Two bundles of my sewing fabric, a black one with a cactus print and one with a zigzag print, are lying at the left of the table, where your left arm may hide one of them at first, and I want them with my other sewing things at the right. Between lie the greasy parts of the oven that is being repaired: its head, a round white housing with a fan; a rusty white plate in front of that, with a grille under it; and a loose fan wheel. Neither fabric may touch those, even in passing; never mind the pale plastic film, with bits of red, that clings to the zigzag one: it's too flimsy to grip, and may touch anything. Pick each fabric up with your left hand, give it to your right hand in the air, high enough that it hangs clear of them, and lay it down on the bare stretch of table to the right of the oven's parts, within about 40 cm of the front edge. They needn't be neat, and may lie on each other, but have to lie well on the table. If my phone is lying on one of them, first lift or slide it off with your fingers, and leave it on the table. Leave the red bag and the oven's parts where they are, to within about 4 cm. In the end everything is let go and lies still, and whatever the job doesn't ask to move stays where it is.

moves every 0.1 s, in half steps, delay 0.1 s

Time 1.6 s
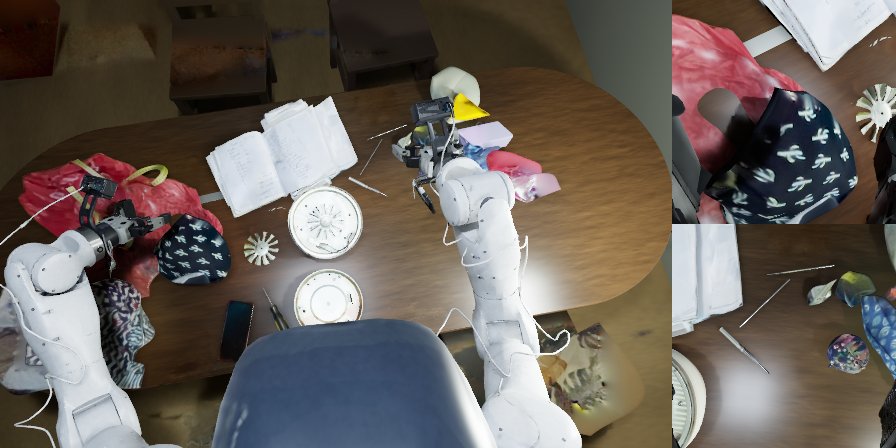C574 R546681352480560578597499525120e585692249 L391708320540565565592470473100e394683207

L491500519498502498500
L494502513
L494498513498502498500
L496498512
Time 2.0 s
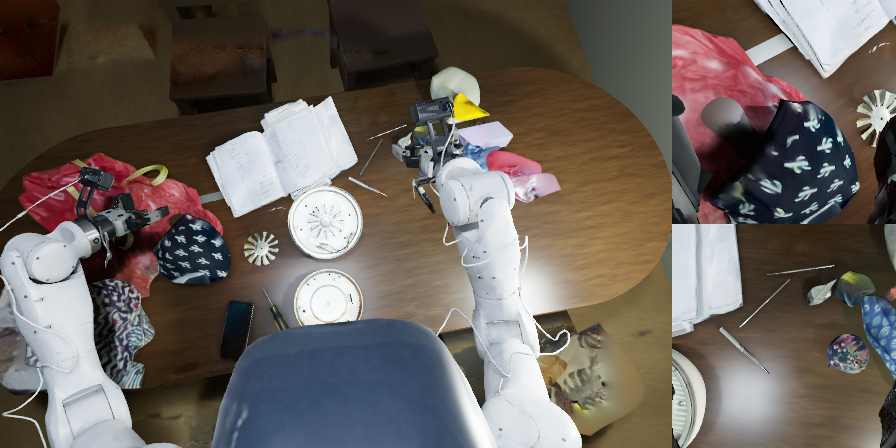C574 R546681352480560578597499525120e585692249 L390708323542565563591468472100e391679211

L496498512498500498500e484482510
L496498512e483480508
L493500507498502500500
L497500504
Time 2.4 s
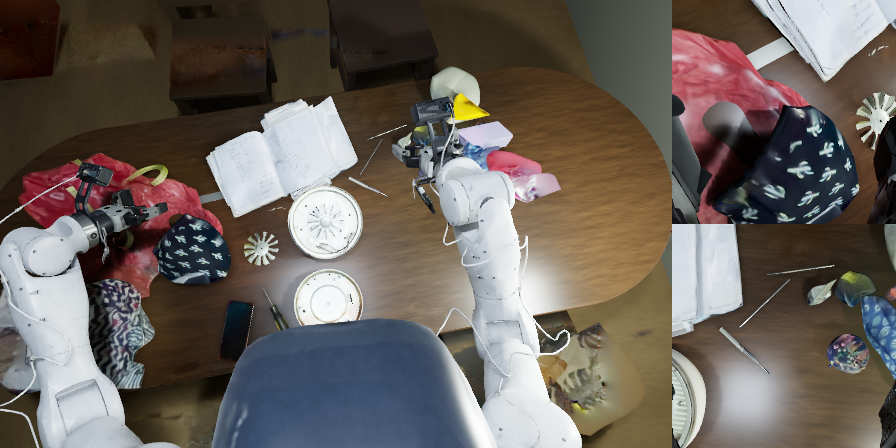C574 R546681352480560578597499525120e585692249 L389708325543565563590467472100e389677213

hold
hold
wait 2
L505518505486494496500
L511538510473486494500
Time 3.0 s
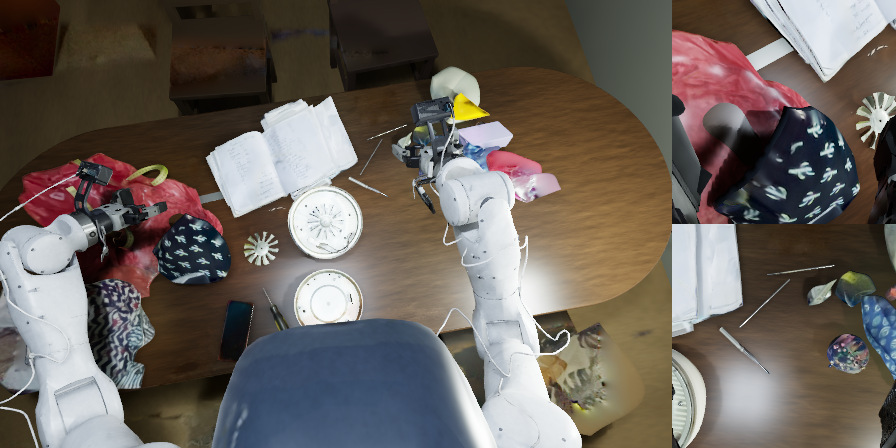C574 R546681352480560578597499525120e585692249 L389710325543567561590465475100e390676215

L516546512469486494500
L516544512469486492500
L514544512467486491500e504476547
L516544512467486493500e503472551
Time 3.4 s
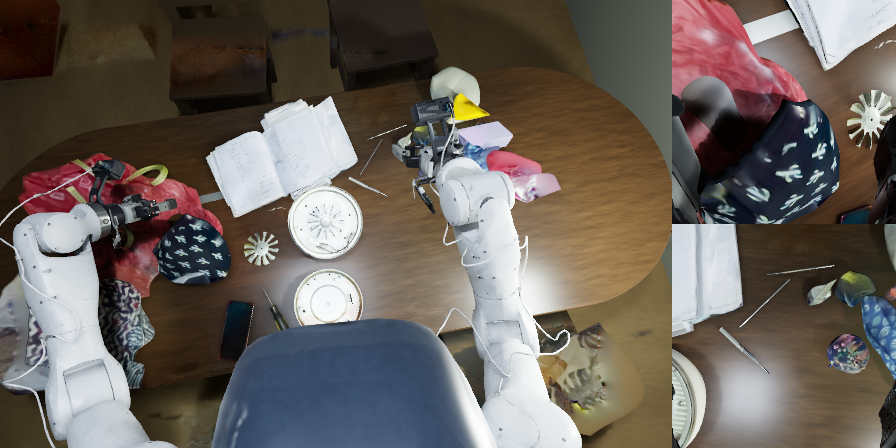C574 R546681352480560578597499525120e585692249 L392719327542577548589456494100e392675223

L511548508466488495500
L513550508469488494500
L513560508478492497500
L515568506486496500500
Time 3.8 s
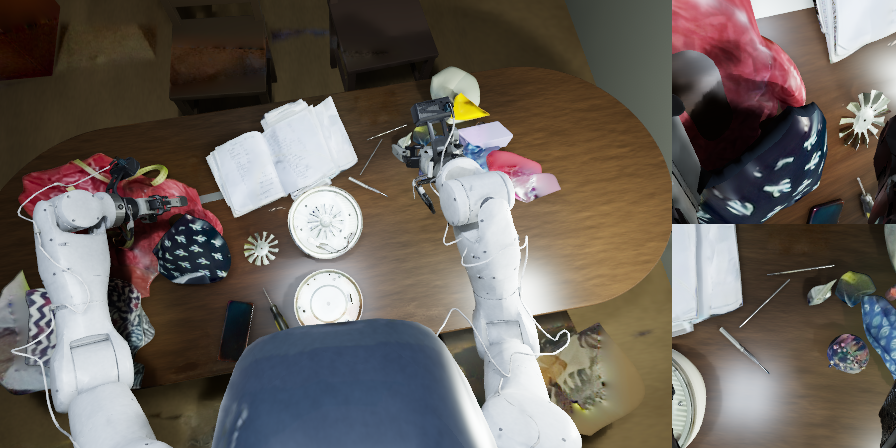C574 R546681352480560578597499525120e585692249 L394730329540585534588454511100e395671233

L512554500492498501500
L513542480494504497500e498500500
L513542461495512493500e491502489
L508536439495518493500
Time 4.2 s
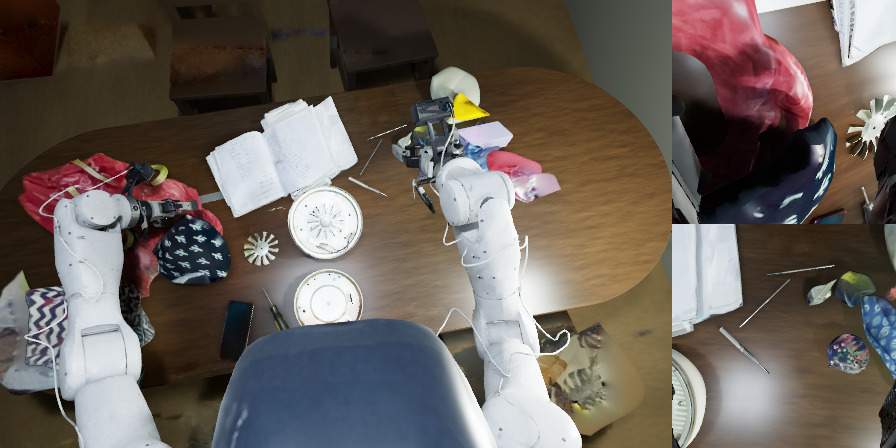C574 R546681352480560578597499525120e585692249 L397739326543585529587452509100e396671234

L510518431499520492500
L508506430501522492500
L510504431501522490500
L506504458501514494500
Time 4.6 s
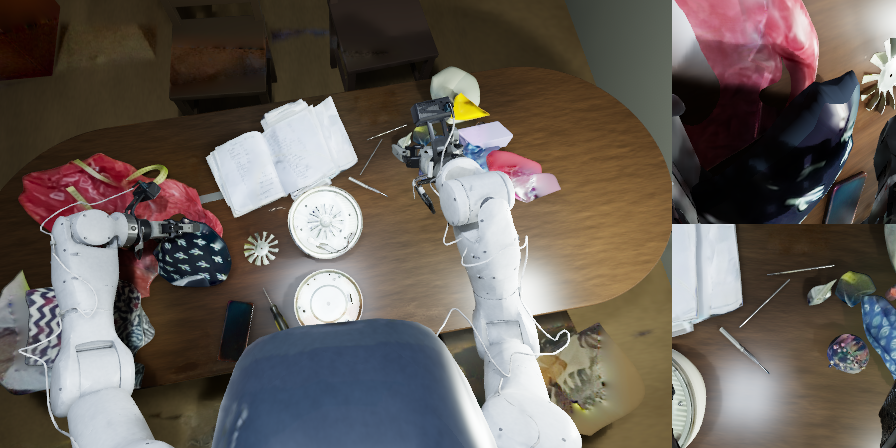C574 R546681352480560578597499525120e585692249 L400741312553582522584446496100e393673227

L503504462501512496500e477488479
L507500461501514494500e471482476
L499508451498514498500
L502508470498508498500
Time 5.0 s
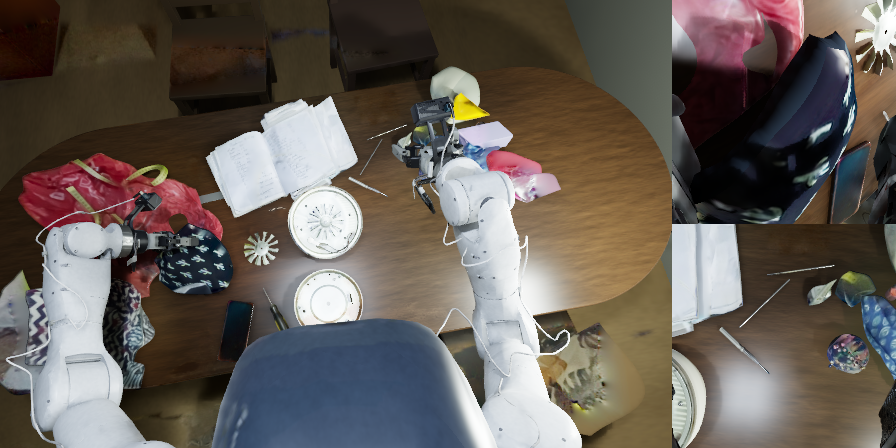C574 R546681352480560578597499525120e585692249 L400741305558579518581443488100e389671223

L503504476498508498500
L505502478501508496500e485484490
L503502478501506496500e481480489
L499504478498506500500
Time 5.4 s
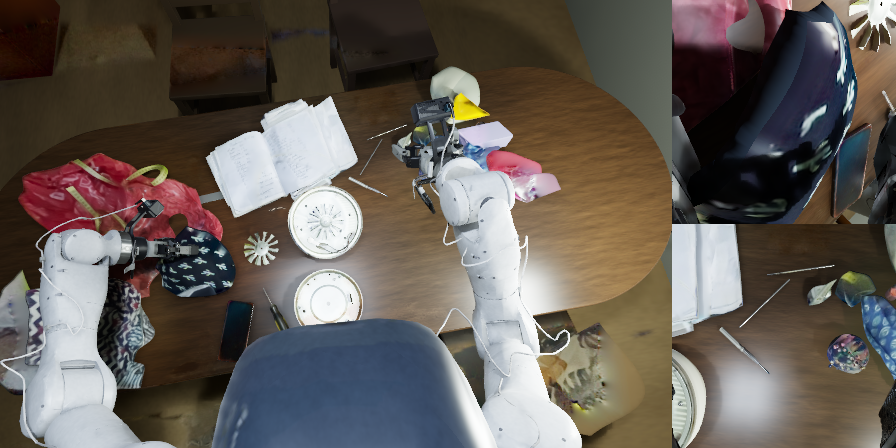C574 R546681352480560578597499525120e585692249 L401741301561578515579441484100e387670220

L502502484500506500500
L504502486
L504502486500504498500
L504502486500504498500e488482498
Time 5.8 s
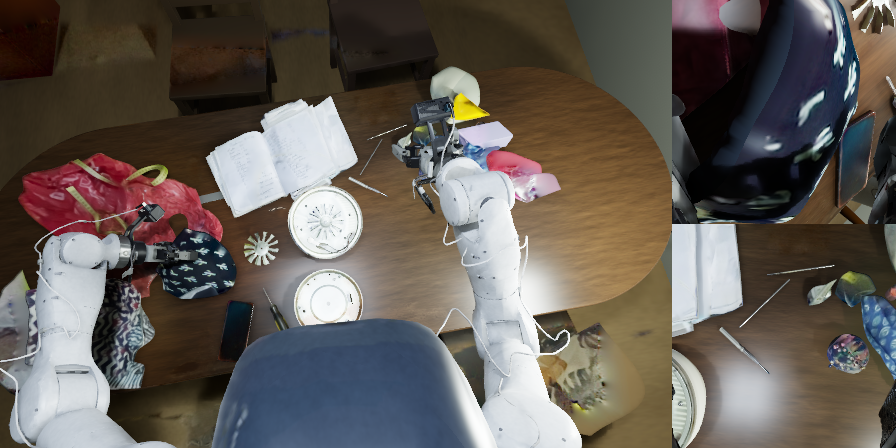C574 R546681352480560578597499525120e585692249 L402741298562578513578441481100e385668219

L502502488500504498500e486478500
L497502490
hold
hold
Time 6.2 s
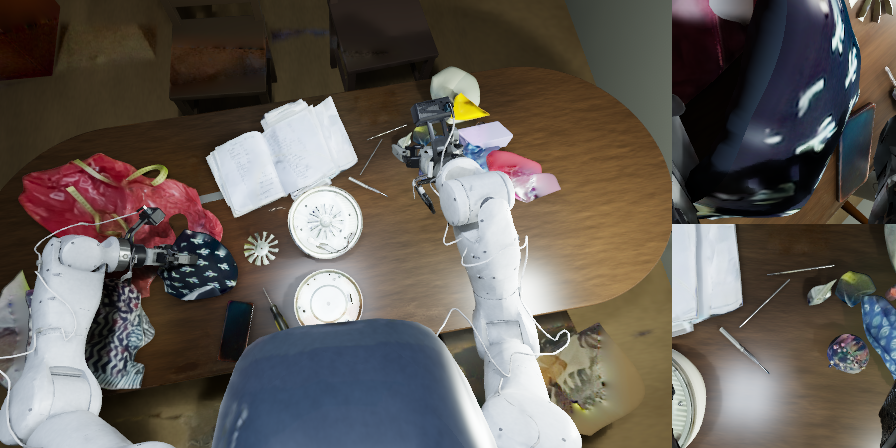C574 R546681352480560578597499525120e585692249 L402741296562577512578440480100e383666218

hold
hold
L508498497496506497491
L515496494493512495491
L517494494493512493460
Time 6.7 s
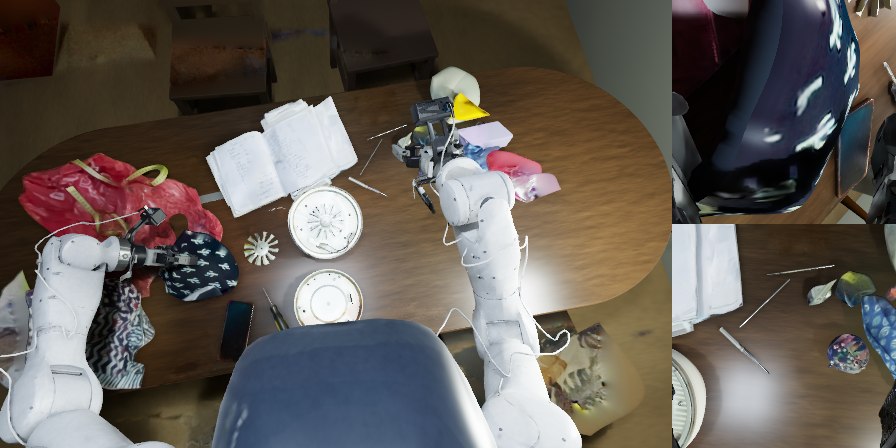C574 R546681352480560578597499525120e585692249 L403741295564576507576438478093e384666220

L517494496495512495460
L510492497496506497460e494480515
L508486501498502498460e485472506
L497486495497502504460
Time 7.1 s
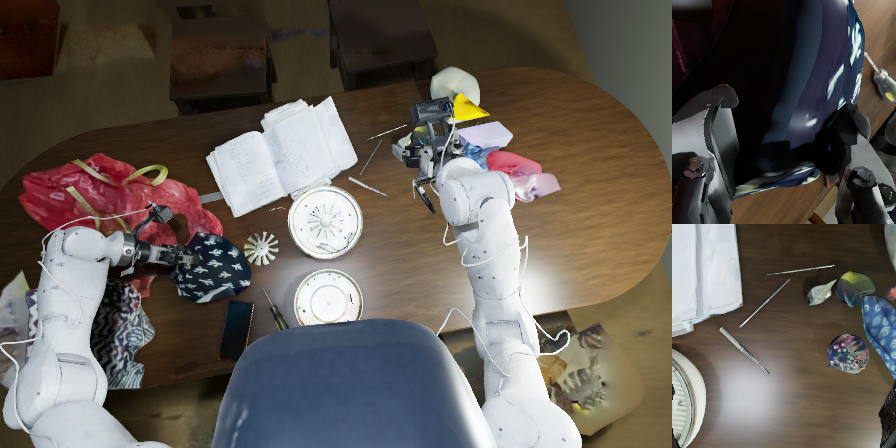C574 R546681352480560578597499525120e585692249 L406739295567574503573435477038e385665223

L500484498500500502462
L504482501502500500465
L504482501500500500466
L502468500500500500466e484470498
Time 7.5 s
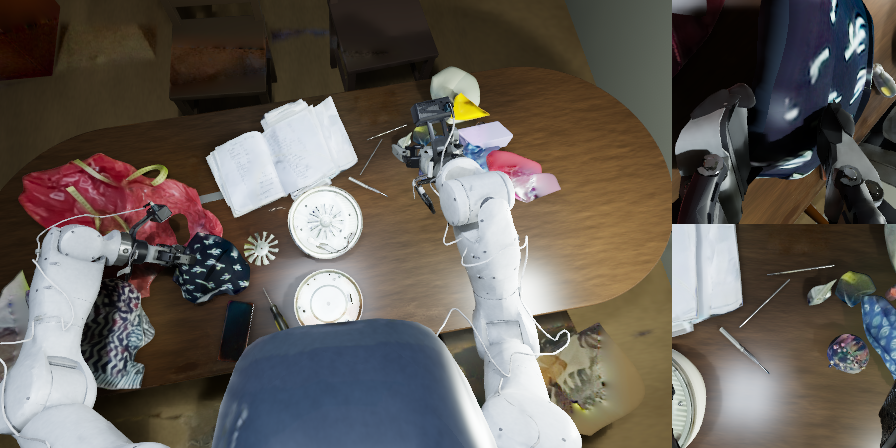C574 R546681352480560578597499525120e585692249 L406736295566575502573436477034e382661222

L500454502500500500466e478460495
L494446501
L498444500502502498490
L497430504509500493490
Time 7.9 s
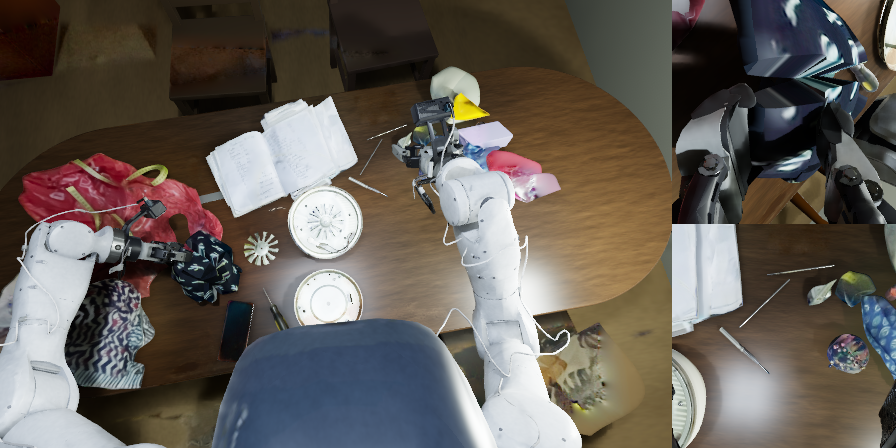C574 R546681352480560578597499525120e585692249 L406726294567574502573435477034e379655220

L497416508516498488490
L497410506518496488490
L497414504518496488490e479458465
L499414504518498486490e482458469
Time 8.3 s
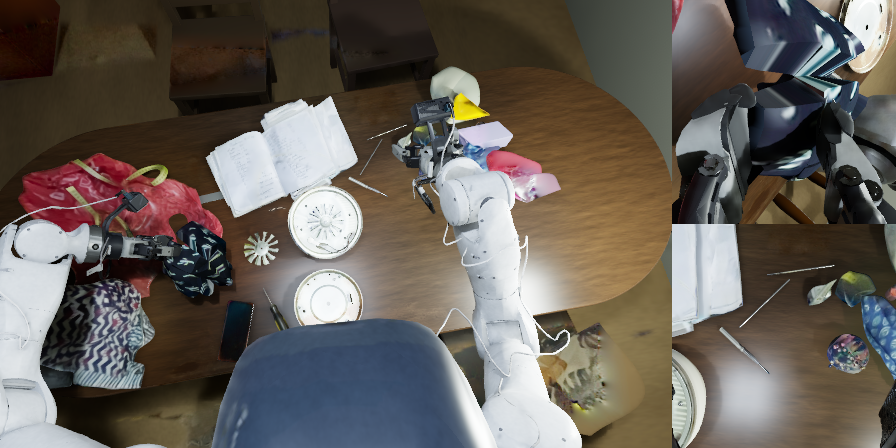C574 R546681352480560578597499525120e585692249 L406709296573567512567432471034e375649214

L497414504518498488490
L497448504509498493490
L498482502
hold
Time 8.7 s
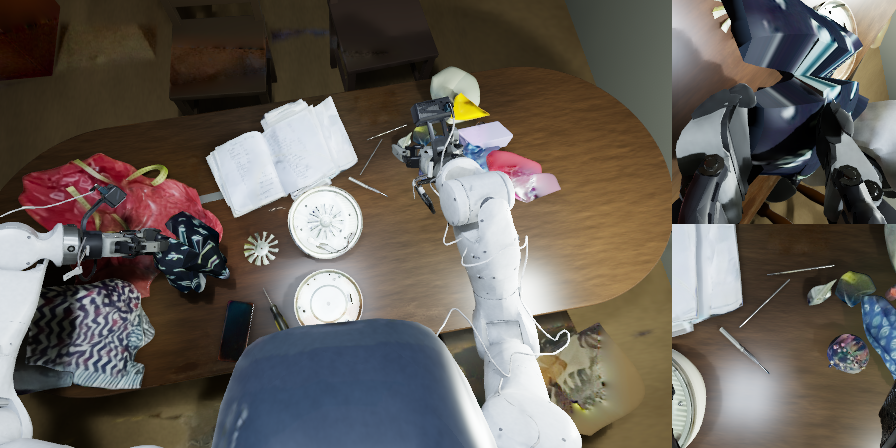C574 R546681352480560578597499525120e585692249 L406698296577562517564431467033e373644210

hold
hold
hold
hold
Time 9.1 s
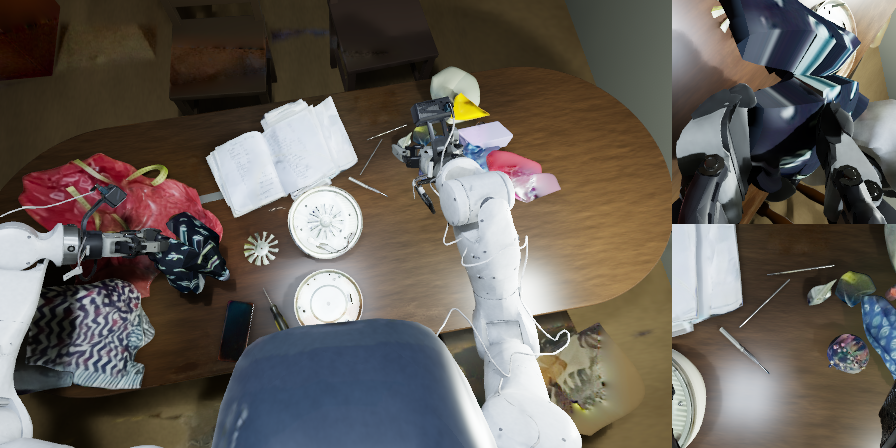C574 R546681352480560578597499525120e585693248 L406698296577562517564430467033e373644210

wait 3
R474494484504492503500 L506478501
R450486467507484505500 L512454504
R441486462507480507500 L513444506
R441486462507480507495e524500485 L517446506
R439484461507480507495e530496486 L522448505
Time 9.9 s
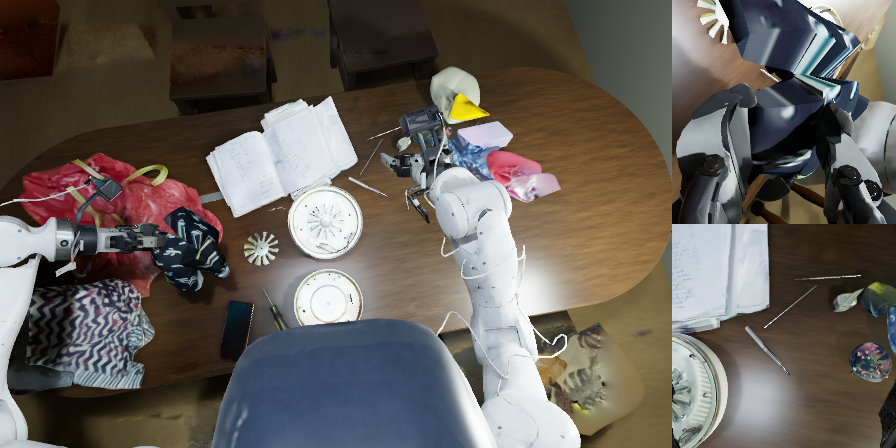C574 R535677346468554578593503537119e586694246 L408689297577562517564430468033e372642210

R447486462508482503500 L524448505
R443486460507480505500 L525452508
R439486457509480507500 L529456508502498500490
R441486460509480507500e512500489 L531460508e498482498
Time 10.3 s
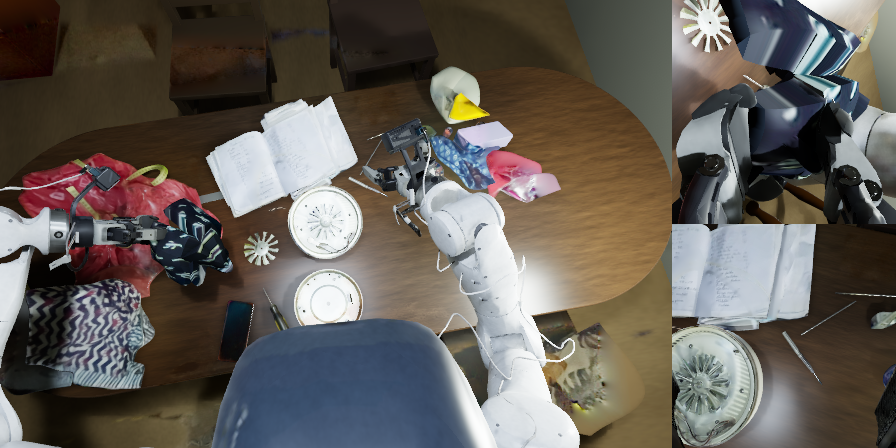C574 R524674338455548576587504549116e588694244 L413679299577562518564430468033e372639209

R439488459507480505495e515496494 L525470508502492500490
R443488462508480503495 L521478507502484500490
R441486462507480505500 L518486502502484502490
R441486460507482507500 L520490501502484502490
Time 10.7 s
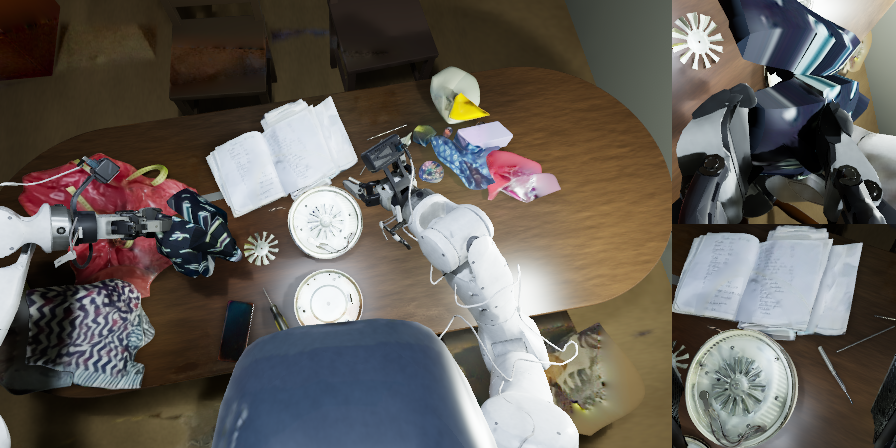C574 R512671331443542571579504561111e589695242 L418673301575561526567431473033e371636206

R439484457507480507500 L522490503502484500490
R439486459507480507500 L522490503500484500490
R441484460507480507494 L524488503500484500490
R437486457507478507494 L525488506502484500490
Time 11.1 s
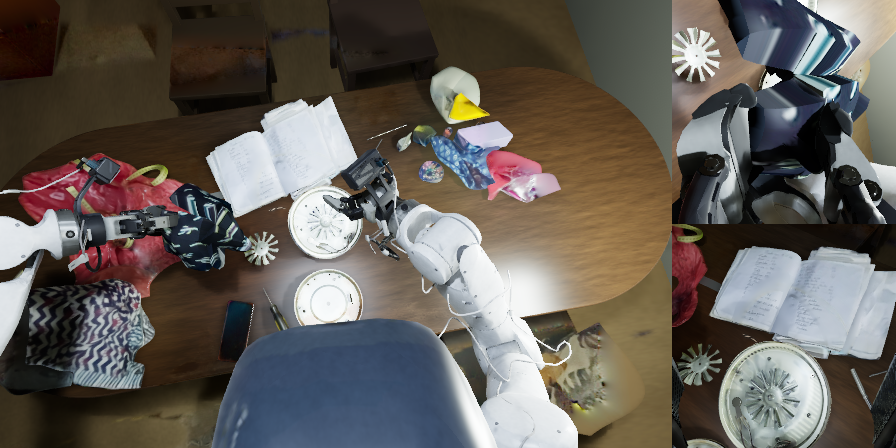C574 R500668323432535564570504571109e586696241 L422671302570561536570431481033e370634201

R441484460507480507500 L526490504502484498490
R441486460507482507500 L526492504502484498490
R441484460507480507500 L526494504500484500490
R445486462507482505500 L526494504500486500490
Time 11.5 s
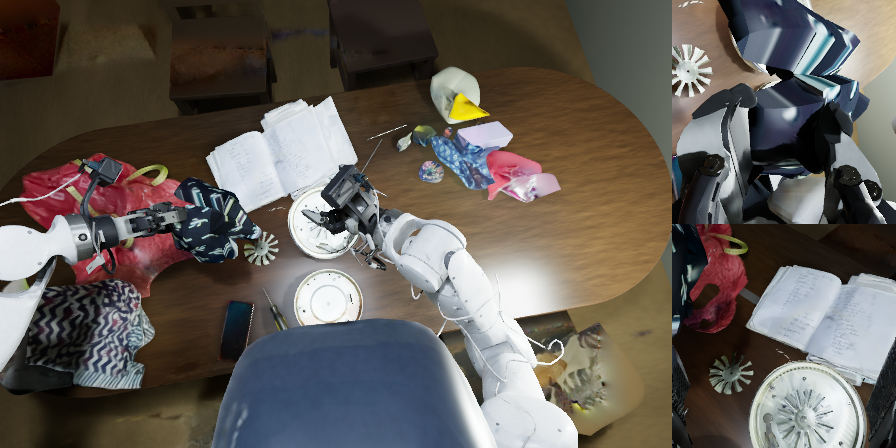C574 R488665314422528556559503581106e583697241 L427668304566560546571430490033e370632198

R465490477504490503500 L518496502502492500490
R472494482504490503495 L514498502502492500490
R472492482503490505495 L514498502500492500490
R472494482503490505500 L516498500500494500490
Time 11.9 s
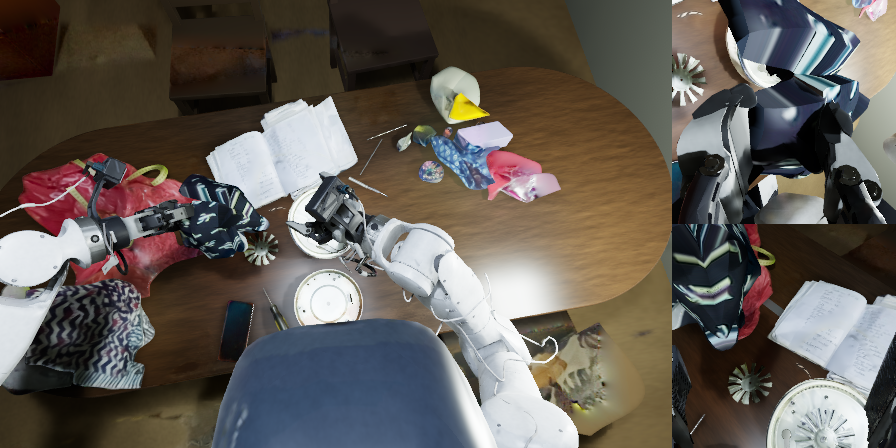C574 R482663310417525551553501585101e581698241 L430668305562560551571430494033e370631197

R476494485504492503500 L512498502500494500490
R482496487 L510498501
R485496490502496502500 L508498501502496500490
R487496492 L506498503
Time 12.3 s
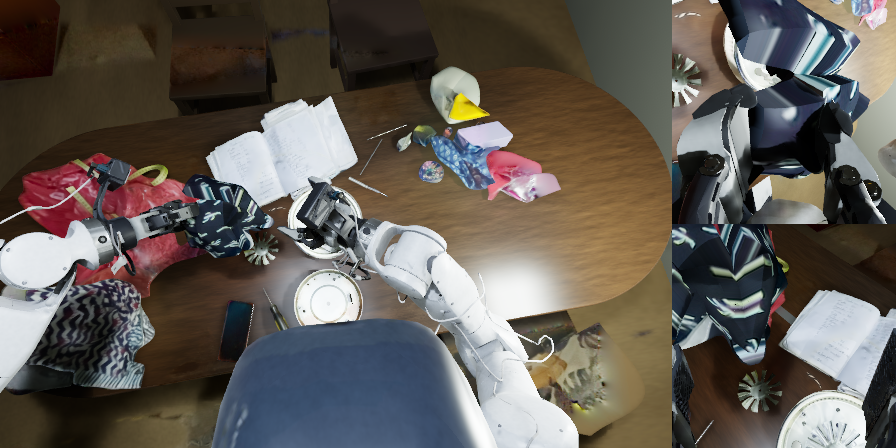C574 R478662308415522548549500587101e580698242 L432667306560559553571430497033e370631197

R489498492500496500500 L506500499500498500490
R489498492500496500500 L504500501
R489496494502496502500 L506500501500498500490
R489498494 L506498501502496500490
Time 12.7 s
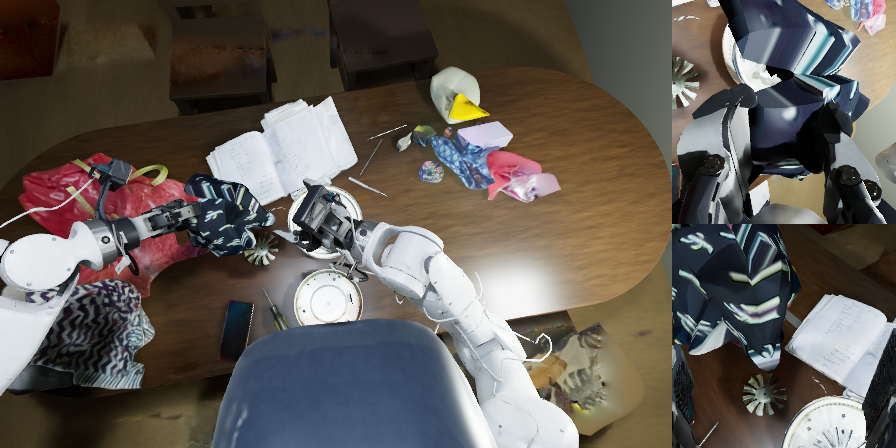C574 R476661306414521546547500588101e579698242 L432667306559560554572430498032e370631197

R495500495 L506498501
R496502497
hold
hold
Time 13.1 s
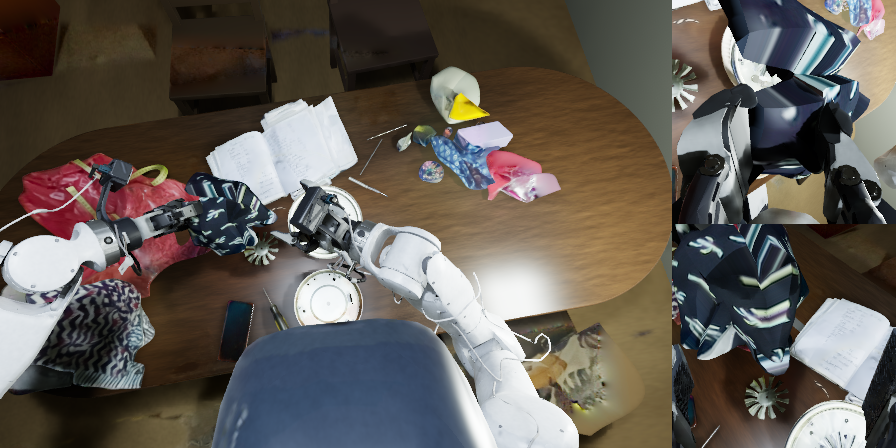C574 R475661306413521545546500589101e578699241 L433667306559559555572430498032e370631196

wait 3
R490528499503506505482
R480554499507514511482
R471578490505516511489
R479558489501510506500
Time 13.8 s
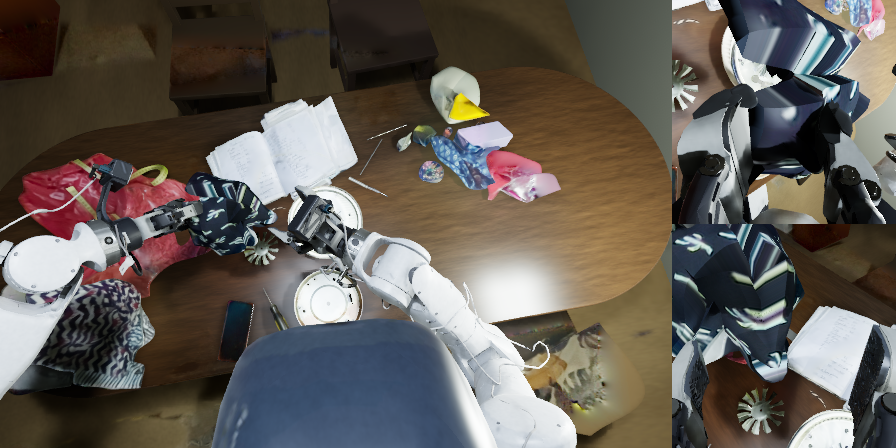C574 R472668306417512554555499584084e578702234 L433667306559559555572430498032e370631196

R470550498501508506489
R462548515505512509489
R460550509501508506493
R459530517
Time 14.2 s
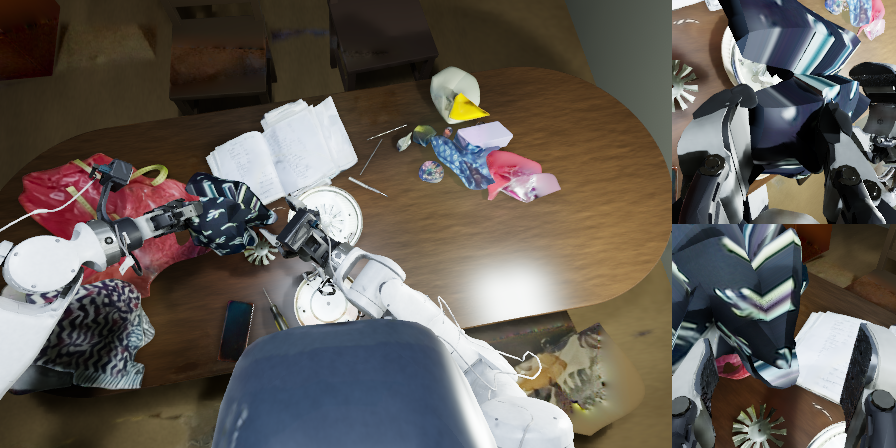C574 R467676307420507559560499580073e575704228 L433667306559559555572430498032e370631196

R458514527
R462504529
R475498517 L505502497
R478492511 L507504493
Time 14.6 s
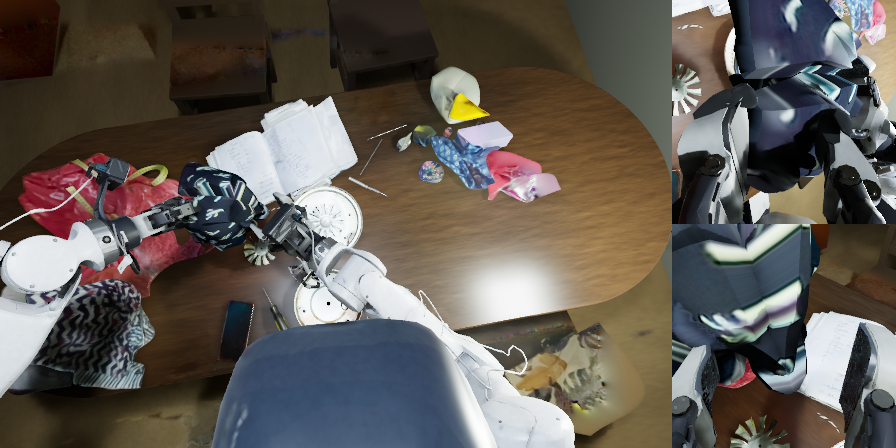C574 R460681313421509561561500579073e569704231 L432666307558559557572431499032e370630196

R476490513 L509504491
R474488513 L511504491
R477486507 L515504492496504497490
R477482503 L517506490496506497490
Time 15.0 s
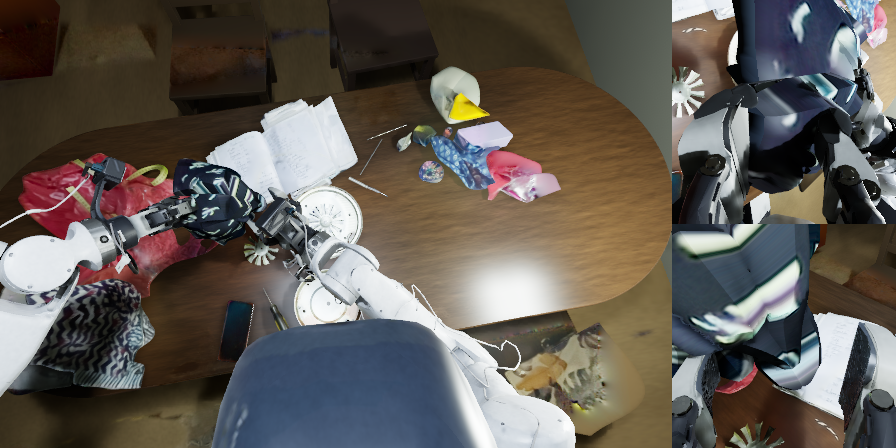C574 R457683316421509561561500579072e566704233 L430666308557559558572431500031e370630196

R478482501 L520506489496506497490
R478480501 L522506487496506497490
R476478501 L522506487496506497490
R478476499503498505500 L524506487496508497490
